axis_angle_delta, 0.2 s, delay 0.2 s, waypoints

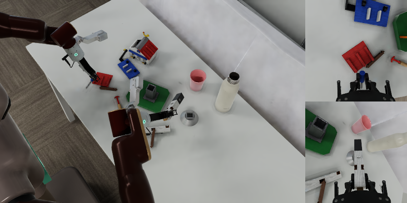R 529 -113 139, 76 -1 -65, 55 -53 65, 24. L 419 248 56, 16 -24 -96, 11 -96 26, 12. Camera 154 -519 1218, 30 39 -87, 80 -60 0

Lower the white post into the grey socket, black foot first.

right position: 0.7 1.0 1.5; rotation: -0.68 -0.02 0.73 10.4; gripper: 0.0
left position: 0.1 -1.4 0.4; rotation: -0.35 -0.12 0.93 13.8; gripper: 0.0
